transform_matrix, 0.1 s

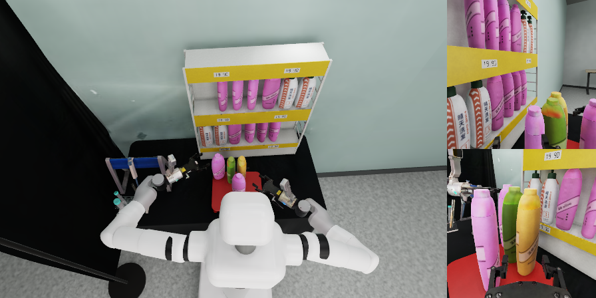R 391 -105 191, 61 79 -1, 79 -61 0, 56. L 482 182 265, 53 -85 0, -85 -53 1, 69. Camera -200 49 1364, 56 2 -83, 0 -100 -3
right matrix: 0.005 0.791 0.612 0.391 0.012 -0.612 0.791 -0.105 1.000 0.004 -0.013 0.191; gripper: 0.056
left matrix: 0.006 -0.846 0.532 0.482 0.004 -0.532 -0.846 0.182 1.000 0.007 0.000 0.265; gripper: 0.069

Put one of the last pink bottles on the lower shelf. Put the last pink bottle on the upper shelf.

right matrix: 0.026 0.844 0.535 0.342 0.039 -0.536 0.844 -0.086 0.999 -0.001 -0.047 0.176
left matrix: 0.028 -0.877 0.479 0.459 -0.032 -0.480 -0.877 0.189 0.999 0.009 -0.042 0.201
